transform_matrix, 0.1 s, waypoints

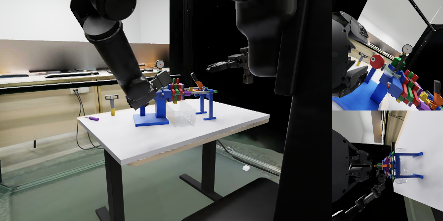R 317 -69 232, 37 89 -27, -92 39 0, 7. L 437 269 163, 93 -36 -3, -21 -47 -86, 82. Camera -407 690 313, 79 -55 -26, -57 -82 0
right matrix: -0.110 -0.922 0.371 0.317 -0.251 0.387 0.888 -0.069 -0.962 0.004 -0.273 0.232; gripper: 0.007
left matrix: -0.293 -0.209 0.933 0.437 -0.809 -0.466 -0.358 0.269 0.510 -0.860 -0.032 0.163; gripper: 0.082

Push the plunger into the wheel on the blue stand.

right matrix: -0.108 -0.921 0.375 0.315 -0.241 0.390 0.889 -0.073 -0.965 0.005 -0.264 0.236
left matrix: -0.282 -0.214 0.935 0.445 -0.809 -0.471 -0.352 0.291 0.516 -0.856 -0.040 0.166
